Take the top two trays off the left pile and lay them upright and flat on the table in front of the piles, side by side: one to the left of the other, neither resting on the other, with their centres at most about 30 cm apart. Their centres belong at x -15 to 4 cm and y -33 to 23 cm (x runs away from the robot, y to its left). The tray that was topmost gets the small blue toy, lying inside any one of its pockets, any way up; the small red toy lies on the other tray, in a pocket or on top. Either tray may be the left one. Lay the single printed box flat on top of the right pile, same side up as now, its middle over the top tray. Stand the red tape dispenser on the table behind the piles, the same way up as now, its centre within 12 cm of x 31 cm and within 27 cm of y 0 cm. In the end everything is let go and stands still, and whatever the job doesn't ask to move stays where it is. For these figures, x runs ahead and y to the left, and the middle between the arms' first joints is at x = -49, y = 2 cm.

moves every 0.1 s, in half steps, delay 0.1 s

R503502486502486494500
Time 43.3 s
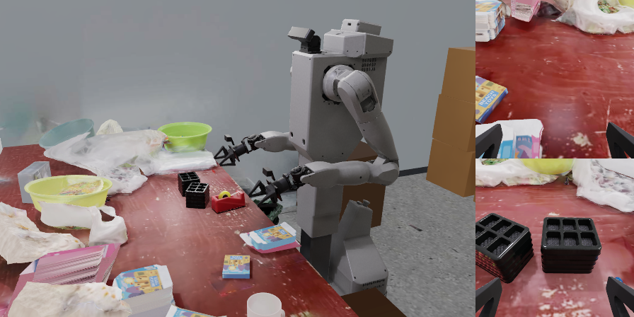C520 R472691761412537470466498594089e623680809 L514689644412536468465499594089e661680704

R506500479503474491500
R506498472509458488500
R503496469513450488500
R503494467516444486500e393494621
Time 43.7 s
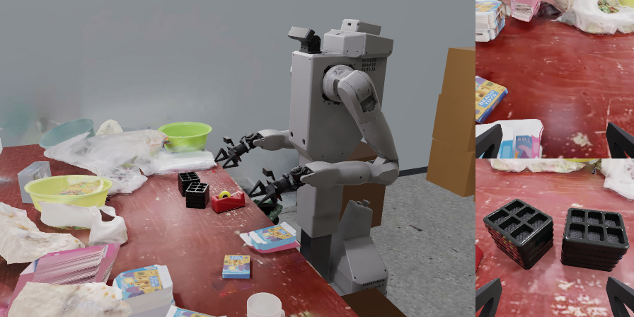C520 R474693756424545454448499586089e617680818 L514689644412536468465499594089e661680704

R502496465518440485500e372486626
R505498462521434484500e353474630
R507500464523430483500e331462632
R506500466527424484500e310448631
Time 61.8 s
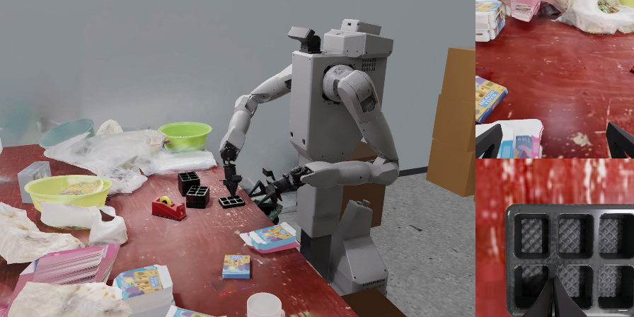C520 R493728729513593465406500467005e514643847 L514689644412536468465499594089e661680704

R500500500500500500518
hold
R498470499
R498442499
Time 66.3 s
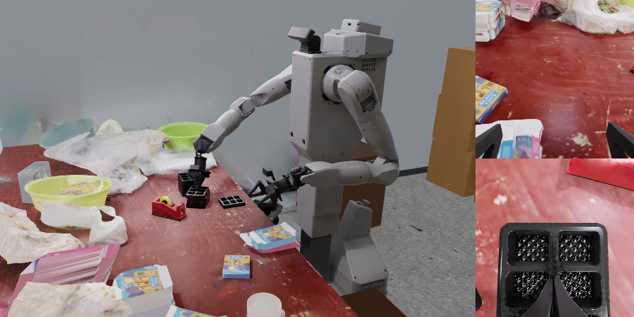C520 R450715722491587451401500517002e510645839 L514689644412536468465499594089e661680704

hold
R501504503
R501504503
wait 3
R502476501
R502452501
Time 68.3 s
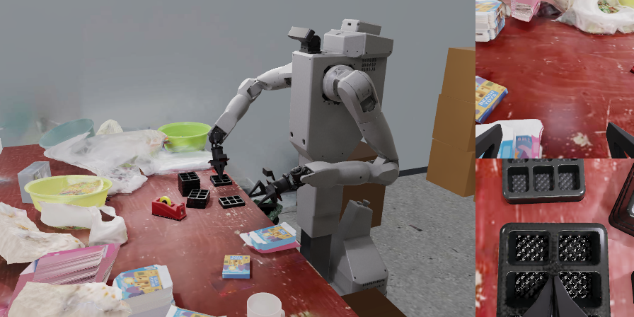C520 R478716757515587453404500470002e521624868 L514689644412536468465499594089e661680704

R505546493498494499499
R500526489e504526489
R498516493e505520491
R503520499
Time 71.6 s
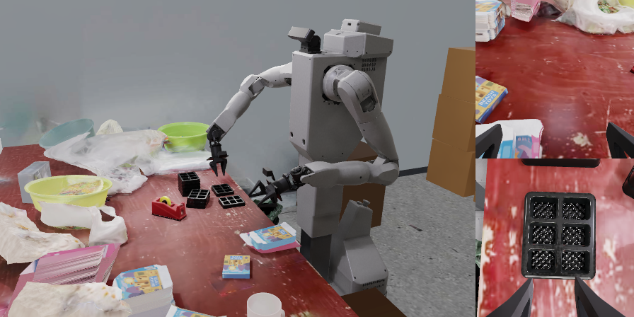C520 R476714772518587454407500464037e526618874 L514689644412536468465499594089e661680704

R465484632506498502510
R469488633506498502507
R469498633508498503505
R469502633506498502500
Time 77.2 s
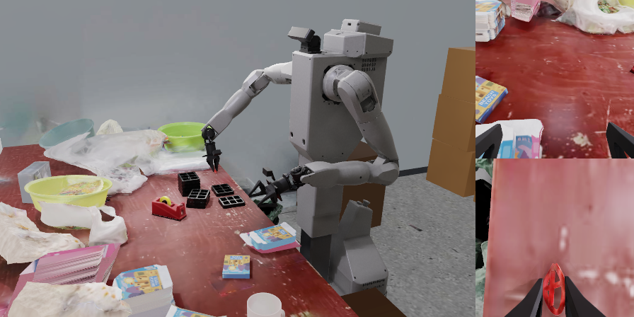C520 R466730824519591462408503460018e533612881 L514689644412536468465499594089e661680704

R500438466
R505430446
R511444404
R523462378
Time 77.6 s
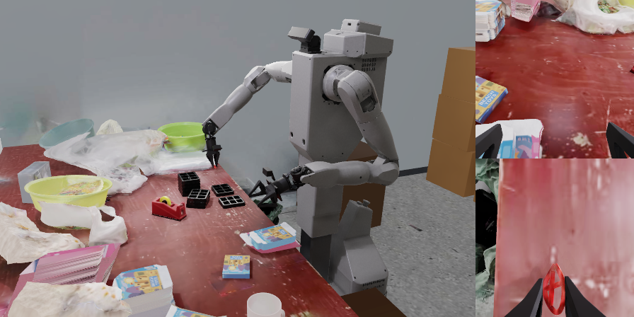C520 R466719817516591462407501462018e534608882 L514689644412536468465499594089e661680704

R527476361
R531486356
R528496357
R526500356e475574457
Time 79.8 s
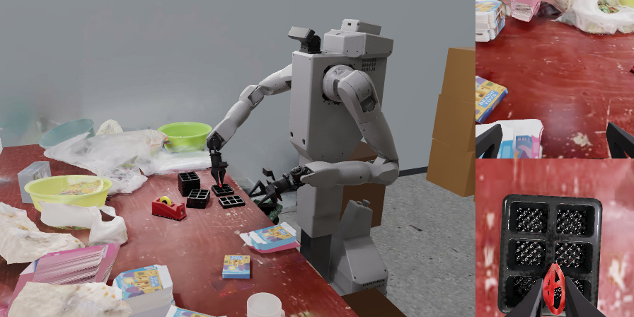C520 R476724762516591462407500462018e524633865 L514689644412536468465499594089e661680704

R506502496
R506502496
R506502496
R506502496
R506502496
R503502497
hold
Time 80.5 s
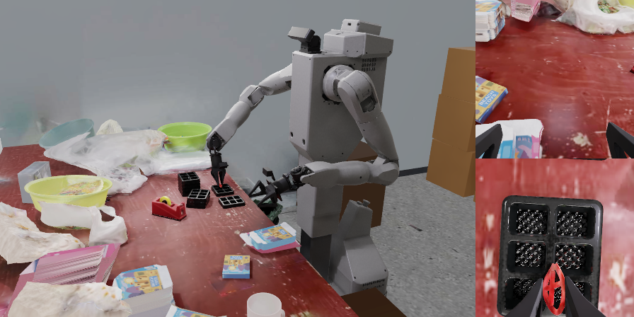C520 R476725762516591462407500462018e524633865 L514689644412536468465499594089e661680704

hold
hold
hold
R502500501500500500518
R502500501500500500518
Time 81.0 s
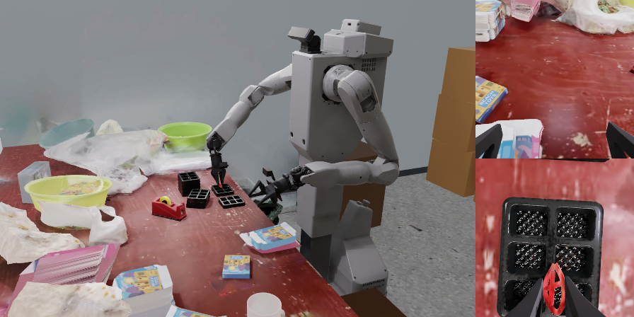C520 R476725762516591461408500462021e524633865 L514689644412536468465499594089e661680704

R502500501500500500512
hold
R500476500
R499452502
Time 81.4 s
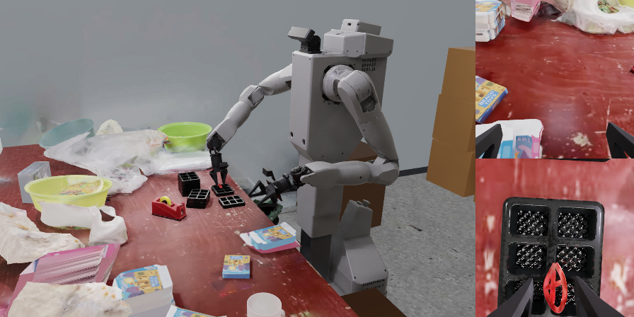C520 R476725761516591461408500462035e524633865 L514689644412536468465499594089e661680704

R494418504498494499500
R481394512498492499500
R463376521496490501506
R458372527496488501506
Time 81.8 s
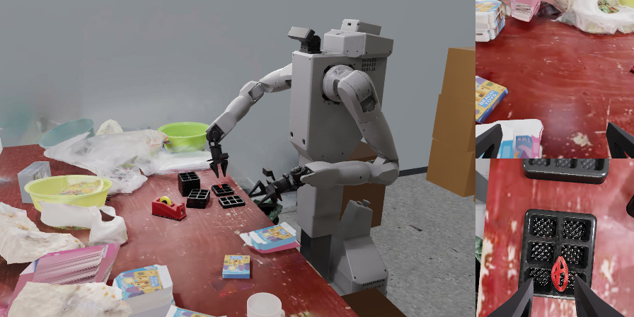C520 R477710762520590461410502457036e524627868 L514689644412536468465499594089e661680704

R449380541496486499506
R441386547494484498500
R428404553494484498505e494476506
R416424563494486498500e490488498
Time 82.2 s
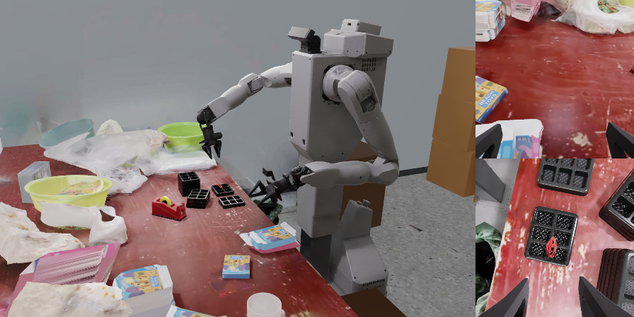C520 R468686769528588460416502446043e522618871 L514689644412536468465499594089e661680704

R423470561494488498505
R433508561497488497500
R443550547496486494500
R448574537495486496500
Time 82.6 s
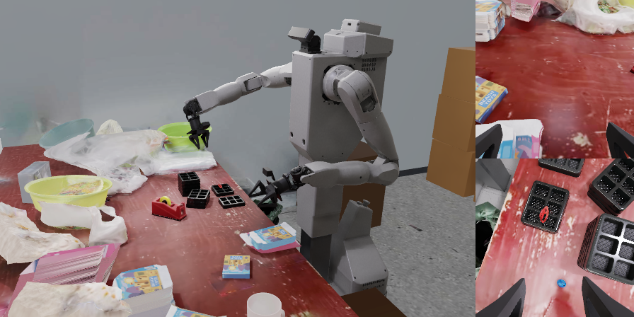C520 R452681782532586460421501438048e519618869 L514689644412536468465499594089e661680704

R462604522495486496500
R477620515496484494500
R490626505496486494500
R496624501496488494500
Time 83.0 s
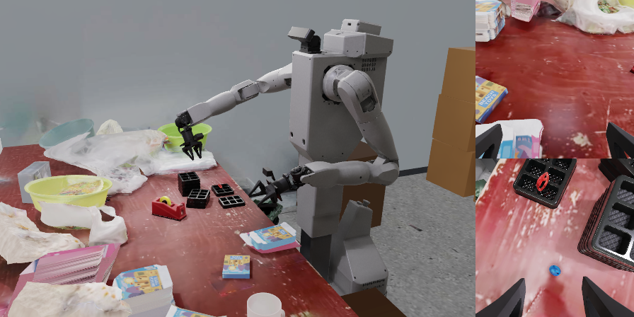C520 R444701788538584461428500430048e515627861 L514689644412536468465499594089e661680704

R497594497496492494500
R496570494497496497500
R498534493
R498510495
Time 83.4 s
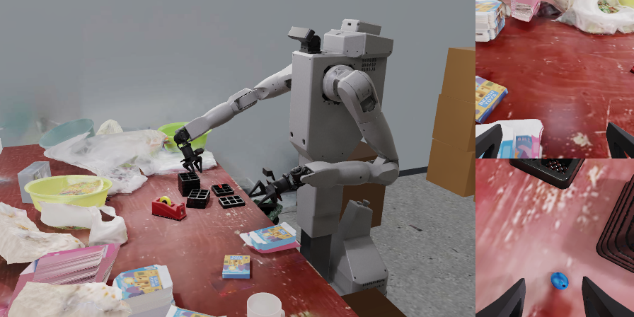C520 R445720788543582462432501426048e513636853 L514689644412536468465499594089e661680704

R496496501
R496494501
R496496501
R496496501
R496496501
R496496501
R496496501
R496496501
R496496501
R497496501
hold
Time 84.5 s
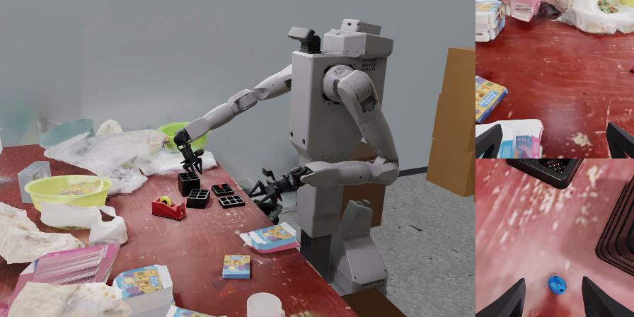C520 R445720788543581461433501426048e513637851 L514689644412536468465499594089e661680704

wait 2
R493516502500496500500
R489534502500490500500
R492540499502494501500
R503538486
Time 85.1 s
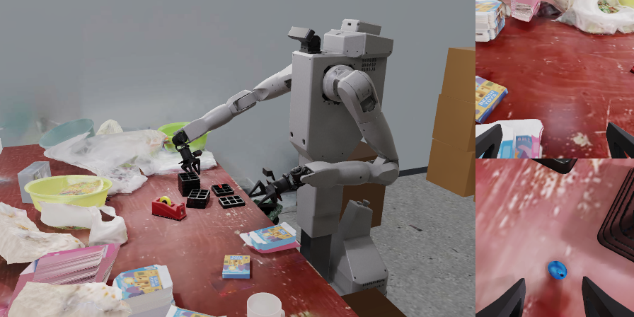C520 R442723790543582463434500425048e512638849 L514689644412536468465499594089e661680704

R504528489
R503524497
R504524499
R504524499
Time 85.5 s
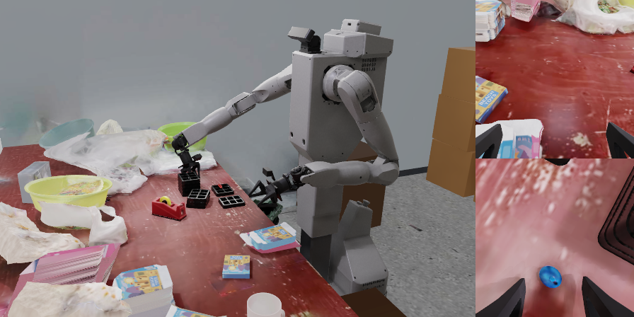C520 R442728789543582463435500424048e511640846 L514689644412536468465499594089e661680704

R506516496e494498494
R506510494e495496496
R500500500500500500500
R500500500
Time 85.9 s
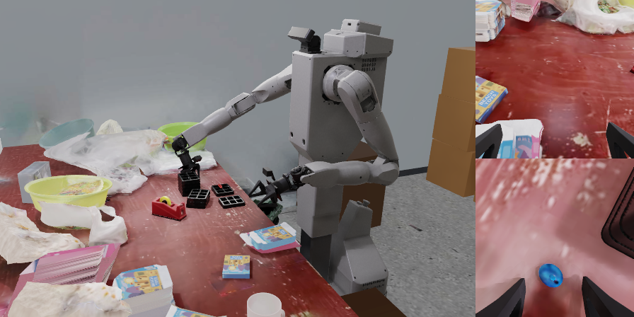C520 R442729789543582463435500424048e511641845 L514689644412536468465499594089e661680704

hold
hold
hold
R507502498
R510502497
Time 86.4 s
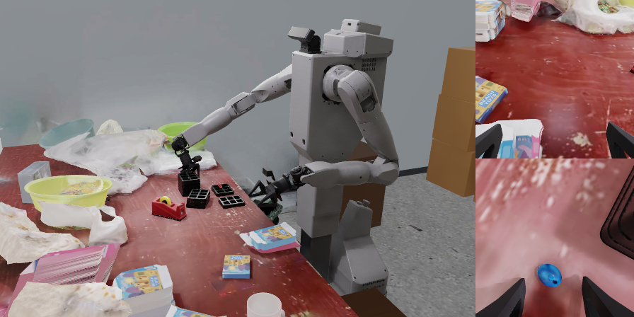C520 R441729789542583463435499424048e510640846 L514689644412536468465499594089e661680704

R513502498
R514504497
R509502499500500500495
R504502499500500500495
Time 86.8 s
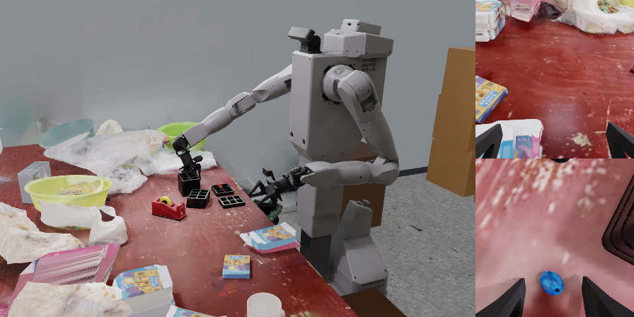C520 R443729788542582462434499425047e511640847 L514689644412536468465499594089e661680704

R502502501500500500492
R503502499500500500492
R503502499501500498492
R503502499501500498492
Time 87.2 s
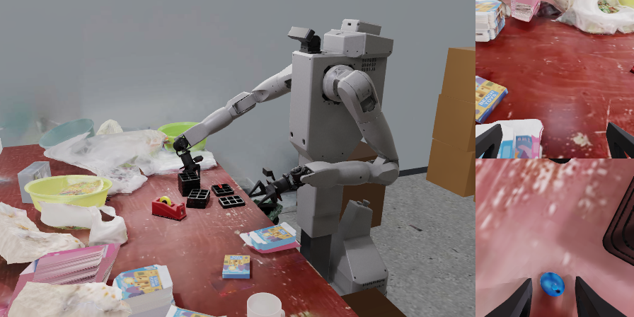C520 R443729788542582462434499425035e511640847 L514689644412536468465499594089e661680704

R503502499500500500492
R502500501500500500492
R502502501500500500492
R502502501500500500492
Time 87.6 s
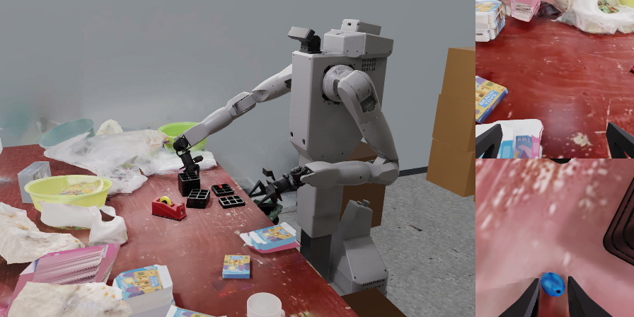C520 R443729788542582462434499425022e511640847 L514689644412536468465499594089e661680704

R503502499501500498492
R503502499501500498492
R503502499500500500495
R502476501500498500495
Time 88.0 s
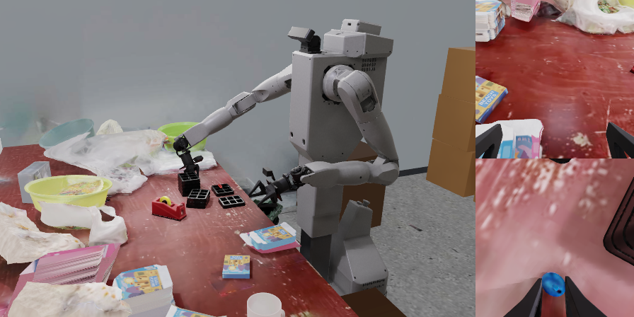C520 R443729788542582462434499425019e511639848 L514689644412536468465499594089e661680704

R503450499500498500506
R504416499502490501500
R501392498502484505500
R502388482501478509500
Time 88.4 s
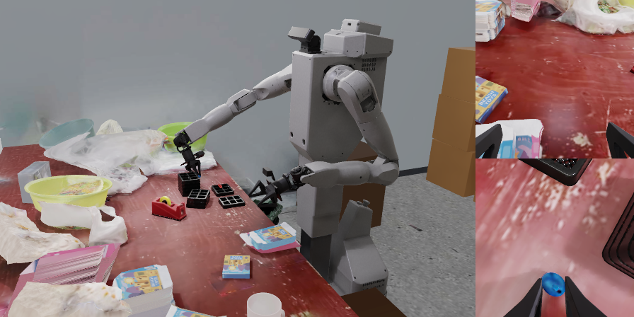C520 R446720788545582465438501421019e512636851 L514689644412536468465499594089e661680704

R512400468501476509500
R528436453502478505500
R536464441501478504500
R543482441501478504500e486486493
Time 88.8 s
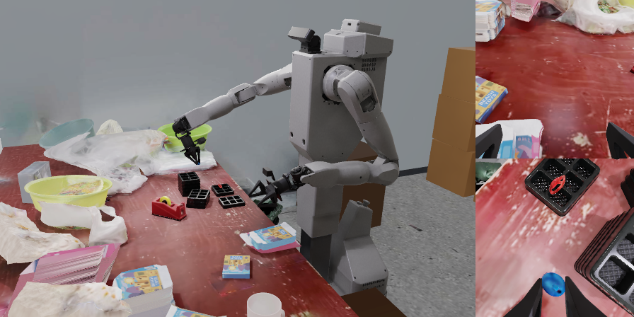C520 R447701781544585472450497413019e510629855 L514689644412536468465499594089e661680704

R544492437503476503500e481488487
R535492434502478507500
R526488429499478508500
R524494445499484504500
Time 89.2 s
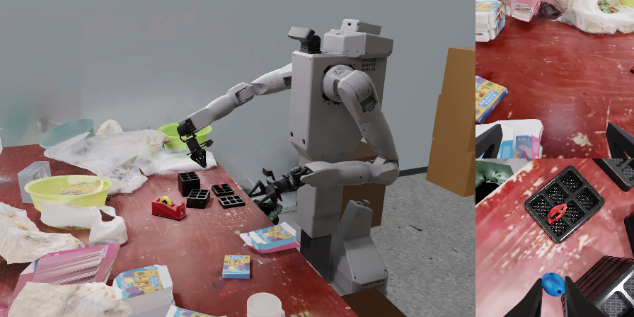C520 R456701770546587481464498407019e508628853 L514689644412536468465499594089e661680704

R530506447501482503500
R537514445502478505500e479500471
R542514437502476505500e476500466
R527500444499482504500
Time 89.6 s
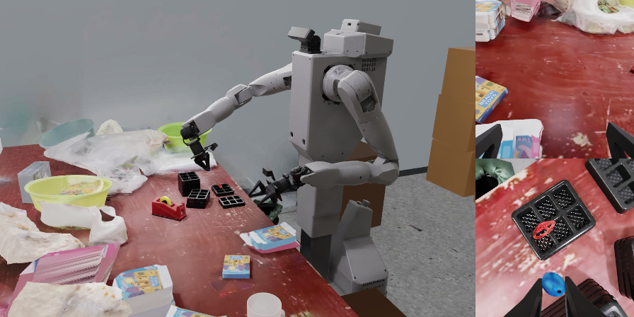C520 R463704761546588488477499403019e505630848 L514689644412536468465499594089e661680704

R520498444498482506500
R528508440500480506500
R538516435502476505500e476506455
R537514445501482503500e475498463
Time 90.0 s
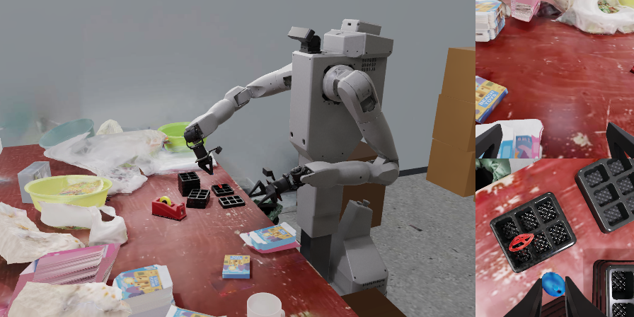C520 R467705751543590494489499401019e502631842 L514689644412536468465499594089e661680704

R529510444499482504500
R522508440498482506500
R532516435501480504500
R534516448501484503500
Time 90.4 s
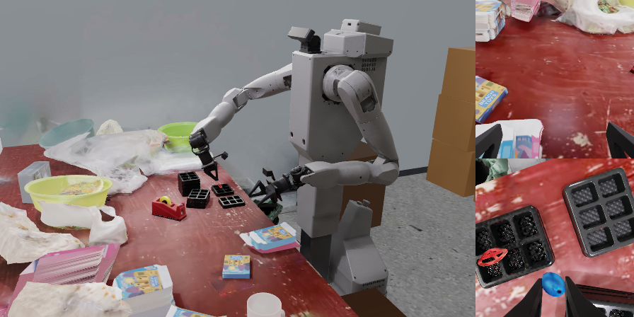C520 R473708740541591499501498400019e499633835 L514689644412536468465499594089e661680704

R533524455501486503500e481502459
R528528457501486503500e481498459
R519524458501486503500
R513512453499490504500
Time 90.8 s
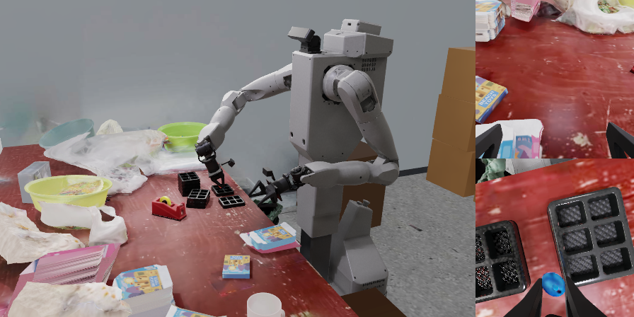C520 R481715733540591505512501401019e496634828 L514689644412536468465499594089e661680704

R512510466499492504500
R509516482
R505520491500496500500e491494484
R504522495e490492486
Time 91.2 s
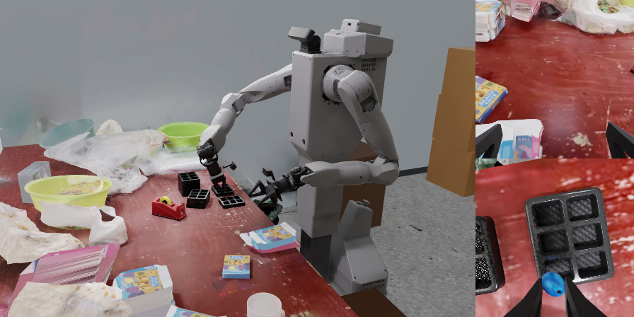C520 R482717726538592505516499401019e495636822 L514689644412536468465499594089e661680704

R502516494502496501500
R498506487
R500508487499496502500
R503514492
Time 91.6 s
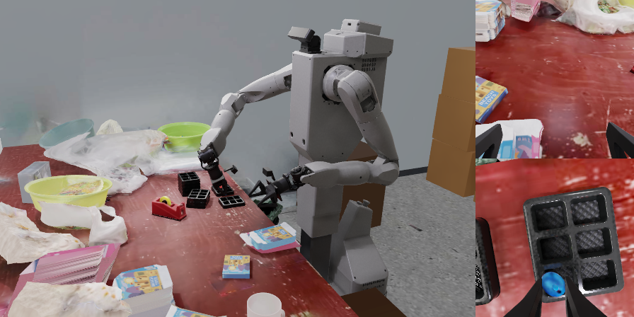C520 R483720726538592507518501402019e494636821 L514689644412536468465499594089e661680704

R504512495
R504506495
R503504497
R503502497
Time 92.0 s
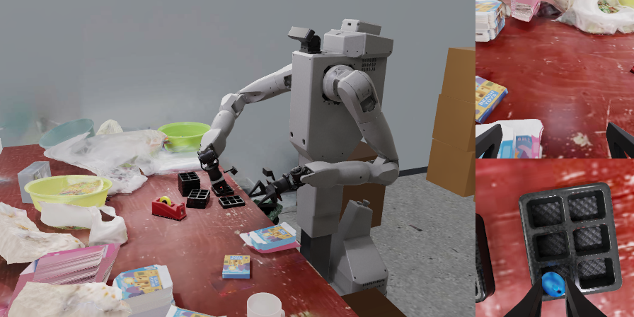C520 R482721726537593507518500402019e494636820 L514689644412536468465499594089e661680704

R503502499
R503502497
hold
R503502497
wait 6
R496506499
R492512497
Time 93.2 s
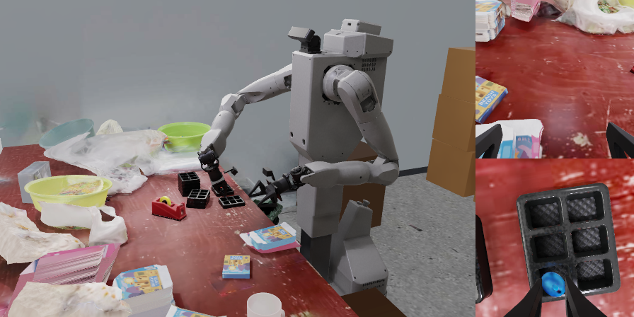C520 R483722725537593507519500402019e494637819 L514689644412536468465499594089e661680704

R494510498
R500512500
R500512500
R500512500
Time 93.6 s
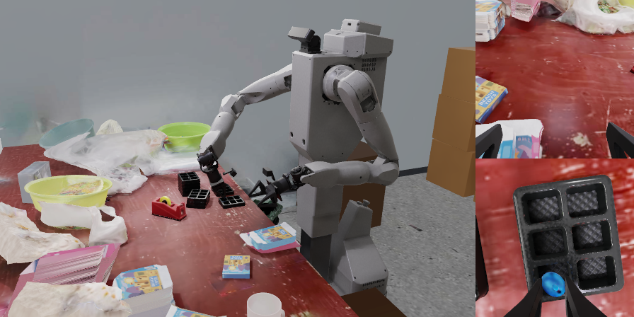C520 R482724725537593507519500402019e494637818 L514689644412536468465499594089e661680704

R502510501
R503510499
R500508500
hold
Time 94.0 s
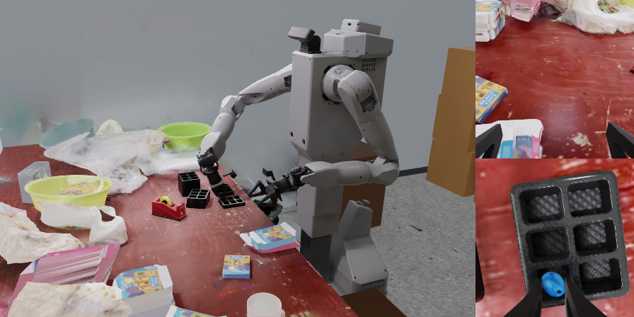C520 R482726725537593507519500402019e495638818 L514689644412536468465499594089e661680704

hold
hold
hold
R501498498500498500514 L490504469501508492500
R501498498500498500508 L479508439500514483500
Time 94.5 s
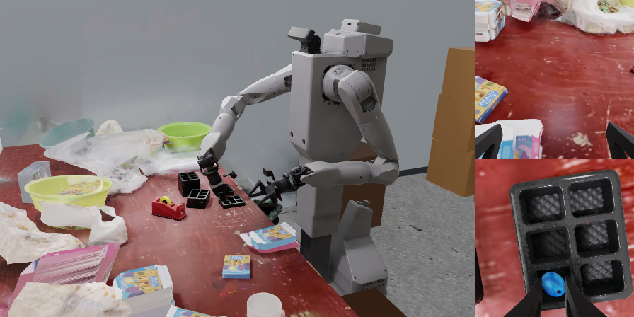C520 R482726725537593507519500402021e495638817 L514690644412538470467499594089e660680701

L464510393496524471494
L455520377497534463494
R499474502 L454534369498542453493e436484243
R499450502 L452542351499548444500e426452205
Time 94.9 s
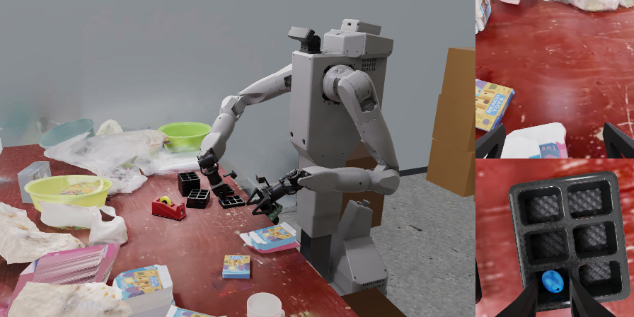C520 R482726725537593508520500402027e495638818 L509693631416551481480503598083e655683681

R494440523498512499500 L449546330498554435500e411414170
R478442549498524499500 L445548304499560427500e388372138
R470452594497538497508 L442556279498564418500e361336125
R467460620498550495508 L441562247498566412500e330304124
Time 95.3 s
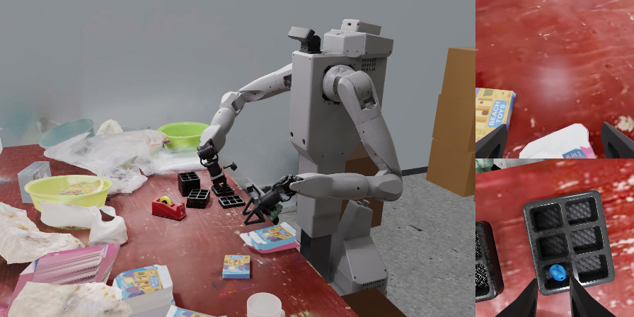C520 R482715729539592502511498401028e495634825 L503700623423564496499505600080e648680656

R472464626498556493510e548460632 L449564230495560415500e323300155
R482476596500542494506e541472598 L465546238493548425500e344312201
R485478595498542493500e545472593 L477544224492540427500e342316237
R490484564498530495500 L492528240491530437500e369334280
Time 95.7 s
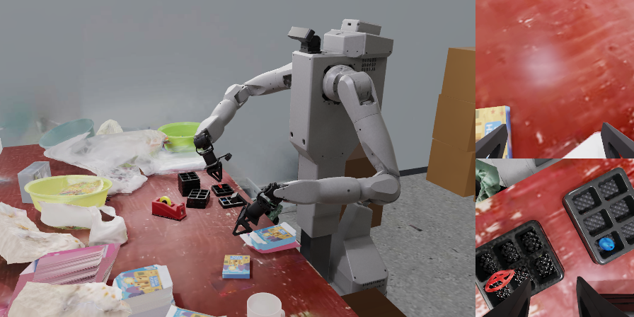C520 R477710747541591490482497402039e501627844 L495708617435576511520503598080e637673634

R488482568498536495505 L503514263491522448500e395352320
R484478579498546495505 L512502292492514459500e418374356
R491484565498534495500 L516490321491506467500e441396387
R483486583499536496505 L513482358491502478500e461420420
